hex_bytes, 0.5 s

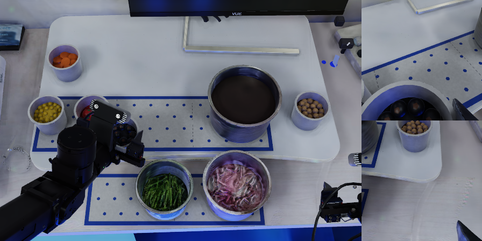R 320 725 283, -7 65 76, 100 0 8, 87. L -116 760 421, 37 44 82, 91 -1 -41, 78. Camera 857, 1 86 50, 100 -1 0

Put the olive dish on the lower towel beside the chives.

8008008008008008000165D07FA57B8008008005F1
